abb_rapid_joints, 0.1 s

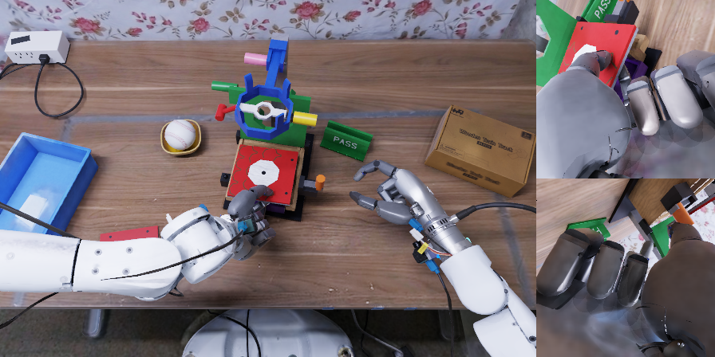R joints -77 -38 -3 -103 -1 14 5, 502 -184 130, 29 85 -44, -93 35 6, 25, tips -46 -143 234, -44 -177 234, -19 -143 134, -1 -140 129, 18 -149 122. L joints -23 46 116 -128 -149 -36 52, 496 -12 123, 65 -74 -19, -26 2 -96, 6, tips -52 157 220, -52 171 222, -29 149 127, -8 150 123, 8 157 114. Camera 149 -4 863, 46 -1 -89, -4 -100 -1
T_ROB_R: MoveAbsJ [-76.6,-38.3,-2.6,-103.2,-0.9,14.4,4.7], vmax, fine, tool0;
T_ROB_R: g_MoveTo 25.4;
T_ROB_R: Set_thumb [-46.3,-142.7,234.1];
T_ROB_R: Set_index [-43.9,-177.2,233.9];
T_ROB_R: Set_middle [-18.9,-142.6,133.7];
T_ROB_R: Set_ring [-1.1,-140.2,128.7];
T_ROB_R: Set_little [18.4,-148.8,122.4];
T_ROB_L: MoveAbsJ [-22.6,45.6,115.6,-128.4,-149.0,-36.2,52.5], vmax, fine, tool0;
T_ROB_L: g_MoveTo 5.7;
T_ROB_L: Set_thumb [-52.4,157.3,220.5];
T_ROB_L: Set_index [-52.4,170.8,221.7];
T_ROB_L: Set_middle [-29.0,149.2,126.9];
T_ROB_L: Set_ring [-8.3,150.1,122.8];
T_ROB_L: Set_little [8.4,157.3,113.6];

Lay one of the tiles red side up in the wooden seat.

T_ROB_R: g_MoveTo 27.8;
T_ROB_R: Set_index [-43.8,-177.0,233.8];
T_ROB_L: MoveAbsJ [-21.6,44.7,116.7,-126.5,-146.9,-36.9,50.6], vmax, fine, tool0;
T_ROB_L: g_MoveTo 0.0;
T_ROB_L: Set_thumb [-52.7,156.6,220.9];
